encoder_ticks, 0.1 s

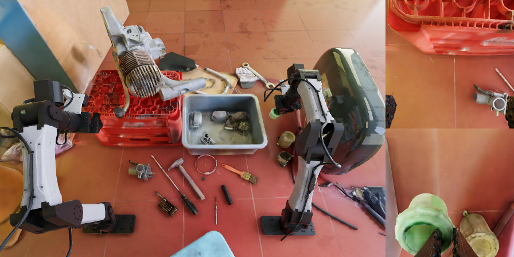R joints -4 127 126 -81 -1 -4, 459 -378 153, 14 1 -99, -1 -100 -2, 12. L joints 12 77 99 -84 7 10, 274 390 316, 48 -3 -88, 0 -100 3, 94. Camera -142 7 937, 54 2 -84, 1 -100 -1
2000,3492,3481,1132,2032,2005,12,2182,2919,3170,1091,2130,2159,94

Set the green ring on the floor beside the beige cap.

1960,3624,3577,1087,2048,1953,0,2182,2919,3170,1091,2130,2159,94
